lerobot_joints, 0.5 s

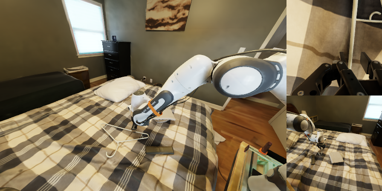R joints 13 57 4 -89 -4 150 -21, 662 202 23, 4 3 -100, -63 78 -1, 34. Camera 262 488 641, 65 -56 -52, -63 -77 6
{"j1.pos": 13.3, "j2.pos": 57.3, "j3.pos": 3.8, "j4.pos": -89.4, "j5.pos": -4.2, "j6.pos": 150.1, "j7.pos": -20.6, "grip.pos": 38}

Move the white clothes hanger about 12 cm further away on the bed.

{"j1.pos": 13.1, "j2.pos": 58.1, "j3.pos": 4.1, "j4.pos": -89.5, "j5.pos": -4.2, "j6.pos": 152.3, "j7.pos": -20.7, "grip.pos": 0}
